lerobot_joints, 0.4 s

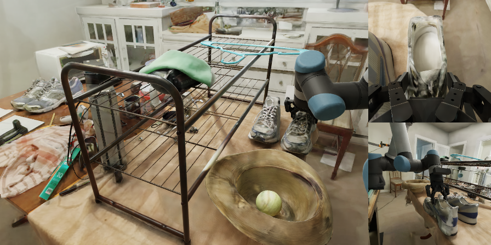R joints -235 -63 133 -185 -108 34, 337 -390 90, -4 -50 -86, -100 6 1, 61. Camera 279 522 553, 47 -73 -50, -85 -52 -3
{"j1.pos": -235.4, "j2.pos": -62.8, "j3.pos": 133.4, "j4.pos": -184.8, "j5.pos": -108.2, "j6.pos": 34.2, "grip.pos": 71}

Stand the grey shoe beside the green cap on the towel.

{"j1.pos": -235.2, "j2.pos": -62.2, "j3.pos": 133.2, "j4.pos": -185.4, "j5.pos": -108.3, "j6.pos": 34.4, "grip.pos": 24}
